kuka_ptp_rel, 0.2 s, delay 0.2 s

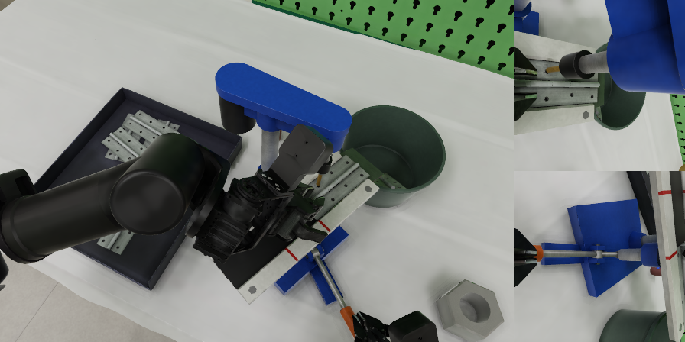R joints 12 -43 15 -114 -19 31 28, 408 -188 74, 51 59 -63, 76 -64 1, 0. L joints -39 19 -50 -100 80 53 56, 523 -37 185, 67 -28 -69, -38 -92 0, 16. Camera 216 -96 772, 46 23 -86, 45 -89 0

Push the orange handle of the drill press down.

R: PTP_REL {A1 -0.63, A2 -0.60, A3 -1.48, A4 -3.58, A5 -1.71, A6 3.95, A7 -0.27}
L: PTP_REL {A1 0.28, A2 0.10, A3 -0.56, A4 0.40, A5 -0.97, A6 -0.77, A7 -0.85}
L: GRIP(17.6)
